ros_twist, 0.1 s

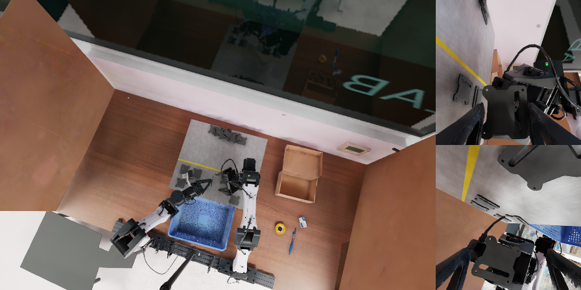R 384 -24 204, -21 78 -59, -79 -49 -37, 77. L 369 19 213, 75 -66 -8, 4 -8 100, 42. Camera 228 -86 1475, 25 10 -96, 31 -95 -1

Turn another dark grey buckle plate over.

right_twist: {linear: {x: -0.008, y: 0.003, z: -0.014}, angular: {x: -0.04, y: 0.93, z: -0.55}}
right_gripper: {position: 0.078}
left_twist: {linear: {x: 0.000, y: 0.000, z: 0.005}, angular: {x: 0.00, y: 0.00, z: 0.00}}
left_gripper: {position: 0.000}
